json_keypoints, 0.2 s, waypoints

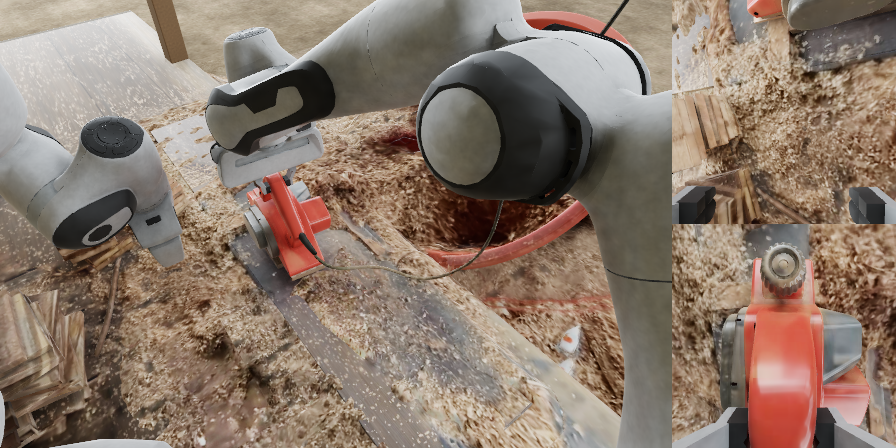R 581 134 181, -7 -4 -100, 43 -90 1, 32. L 495 350 170, 35 20 -91, -80 -45 -41, 78. Camera -60 25 725, 69 0 -72, -4 -100 -3
{"right": {"points": [588.8, 138.6, 301.0, 569.5, 157.4, 181.2, 591.8, 110.5, 181.5]}, "left": {"points": [452.7, 326.0, 279.6, 456.5, 327.8, 150.1, 534.2, 371.7, 189.8]}}

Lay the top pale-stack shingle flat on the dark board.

{"right": {"points": [593.4, 145.7, 327.8, 587.7, 154.2, 207.8, 596.3, 136.1, 207.8]}, "left": {"points": [452.7, 326.1, 279.6, 456.4, 327.8, 150.1, 534.3, 371.8, 189.9]}}
